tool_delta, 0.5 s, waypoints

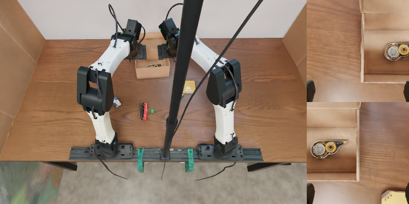R 78 702 638, -2 87 50, 100 -2 8, 90. L -115 697 628, -5 86 51, 100 0 8, 90. Camera 890, -1 89 46, 100 2 0

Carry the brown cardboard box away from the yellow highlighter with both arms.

R503499494501502502501 L500502496499501499501
